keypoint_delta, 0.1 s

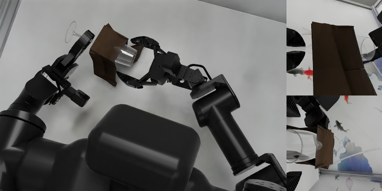R -68 1094 321, -90 20 38, 39 0 92, 104. L -168 1074 379, 63 -45 63, 19 88 44, 8. Camera 1301, 0 98 18, 100 0 0

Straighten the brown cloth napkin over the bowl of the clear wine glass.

R499500497499500496503500504 L500500500498493496502507504
